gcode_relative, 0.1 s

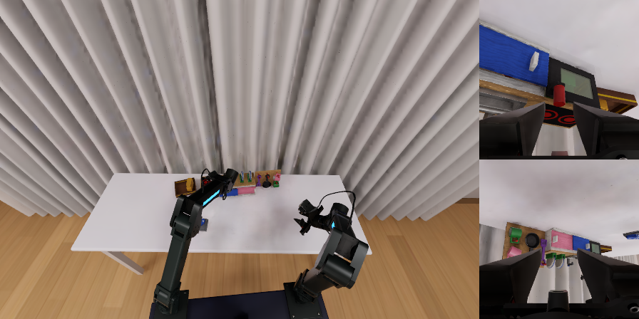R 296 -309 153, 57 49 -66, -66 76 0, 42. L 496 84 116, 49 31 -82, -53 85 0, 31. Camera -112 -5 1016, 68 -4 -73, -6 -100 0

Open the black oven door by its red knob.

T1 G91 G1 X0.0 Y0.0 Z0.0 A0.0 B0.0 C0.0 S43.2
T2 G91 G1 X2.2 Y1.2 Z-4.4 A0.0 B0.0 C0.0 S30.3
